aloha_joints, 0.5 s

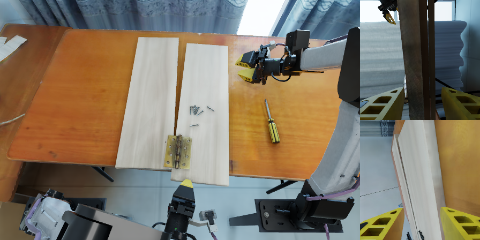R joints -5 127 75 -5 -59 38, 473 -209 57, 35 83 -43, -18 -39 -90, 41. L joints -106 134 55 -20 -82 -8, 77 -18 -1, 96 -25 -14, -13 6 -99, 41. Camera -32 -1 620, 46 1 -89, 1 -100 0
[-1.848, 2.343, 0.964, -0.347, -1.423, -0.134, 0.44, -0.089, 2.221, 1.311, -0.091, -1.036, 0.655, 0.43]

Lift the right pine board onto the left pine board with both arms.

[-1.807, 2.290, 0.880, -0.021, -1.439, 0.125, 0.00, -0.089, 2.221, 1.311, -0.091, -1.036, 0.655, 0.42]
